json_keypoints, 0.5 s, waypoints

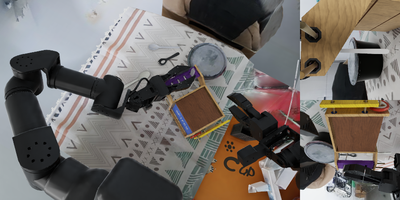R 452 -152 239, 40 65 -65, 34 55 76, 56. L 486 28 200, 83 -52 -22, 53 85 0, 33. Camera 164 18 1035, 19 11 -98, 49 -87 0
{"right": {"points": [403.3, -229.7, 316.5, 438.8, -172.8, 210.0, 464.3, -131.0, 267.9]}, "left": {"points": [386.6, 90.1, 227.1, 499.9, 50.7, 200.3, 472.0, 5.8, 200.4]}}

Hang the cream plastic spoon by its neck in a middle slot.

{"right": {"points": [403.2, -229.6, 316.7, 438.6, -172.9, 210.0, 464.4, -130.7, 268.4]}, "left": {"points": [349.8, 113.8, 247.2, 463.5, 75.0, 220.5, 434.7, 28.9, 220.6]}}
